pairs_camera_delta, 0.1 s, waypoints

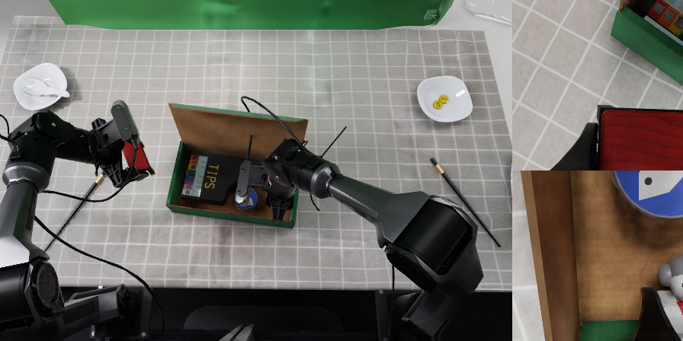R 51 58 848, 1 34 94, 14 -93 33, 29. L -249 -26 791, 38 13 91, 43 85 -30, 76. Camera 856, -2 -34 -94

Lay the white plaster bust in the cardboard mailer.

R: position x=+3 y=+5 z=+8 rotation rx=-0.3 ry=+0.3 rz=-0.1 grip=-10 | L: position x=-1 y=-1 z=+0 rotation rx=+0.5 ry=-0.2 rz=+0.0 grip=-11
